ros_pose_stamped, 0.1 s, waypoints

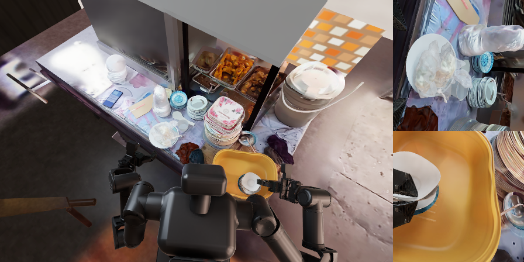R 243 -335 92, 40 43 -81, 14 -90 -41, 4. L 375 316 144, 78 -25 -57, -30 -96 2, 95. Camera -116 13 1275, 48 3 -88, 9 -100 2
right_pose: {position: {x: 0.2427, y: -0.3353, z: 0.0920}, orientation: {x: -0.951, y: -0.025, z: -0.218, w: 0.220}}
right_gripper: {position: 0.0043}
left_pose: {position: {x: 0.3748, y: 0.3162, z: 0.1442}, orientation: {x: 0.877, y: -0.128, z: 0.456, w: 0.076}}
left_gripper: {position: 0.0946}

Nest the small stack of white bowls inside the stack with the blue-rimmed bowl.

right_pose: {position: {x: 0.2365, y: -0.3340, z: 0.0789}, orientation: {x: -0.952, y: -0.026, z: -0.209, w: 0.220}}
right_gripper: {position: 0.0000}
